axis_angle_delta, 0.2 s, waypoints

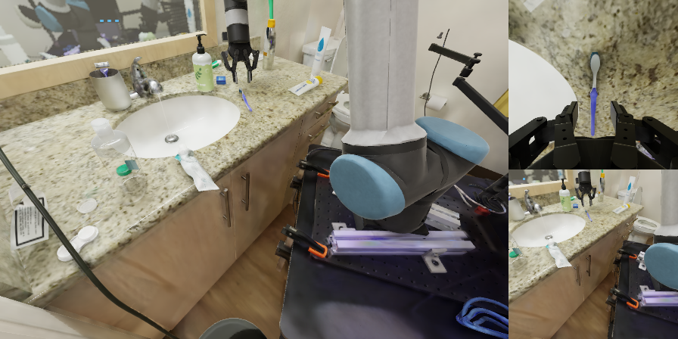R 451 -384 66, -18 39 -90, -90 -43 0, 40. Camera 302 347 358, 8 -70 -71, -99 -16 4

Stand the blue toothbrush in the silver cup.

position: -0.1 0.1 -0.3; rotation: 0.23 0.94 -0.24 0.1; gripper: 4.0
